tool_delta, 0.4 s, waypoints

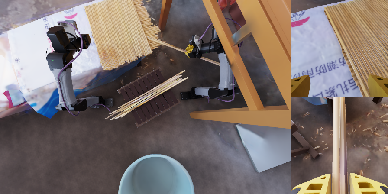R 263 687 383, -75 64 19, 27 2 96, 17. L -368 609 432, 2 53 85, 100 0 -3, 60. Camera 1028, 0 99 13, 100 0 0

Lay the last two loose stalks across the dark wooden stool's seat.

R574393575532504466483 L501502497498502502501
